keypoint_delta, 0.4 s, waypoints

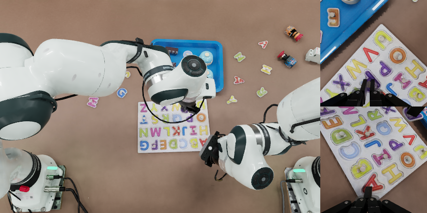R 161 1021 213, -28 85 45, 50 -27 82, 0. L 70 955 356, 0 100 2, 71 2 -71, 9. Camera 1043, -3 93 35, 100 3 0

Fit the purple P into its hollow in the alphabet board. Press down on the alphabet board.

R504511499508502500504505492 L518535484497499502507501485
